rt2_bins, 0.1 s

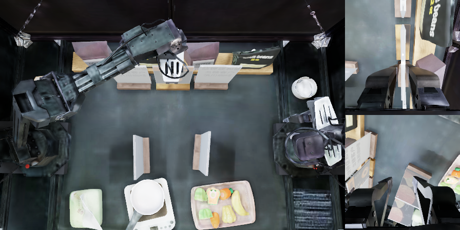R 55 -302 282, 14 39 -91, -92 -28 -26, 31. L 248 -4 180, 0 0 -100, 100 0 0, 9. Camera 3 -1 865, 14 0 -99, 1 -100 0

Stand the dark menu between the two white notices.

0 124 142 126 116 125 146 124 128 128 128 128 128 128 123
